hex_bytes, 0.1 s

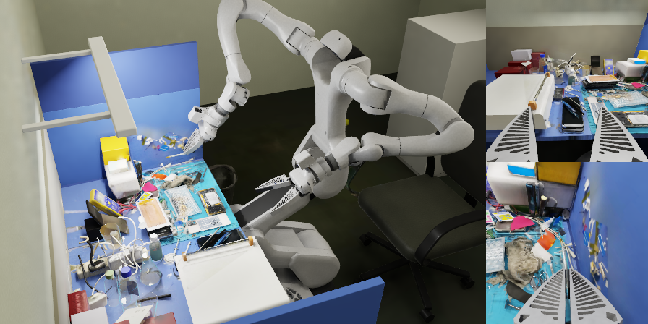R -230 1141 1751, -60 80 3, -19 -18 96, 4. L 76 1066 1329, -86 39 -32, -34 1 94, 119. Camera 1228, 0 56 83, 100 0 0

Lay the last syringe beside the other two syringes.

800800800800800800FFF80080080080080080002C
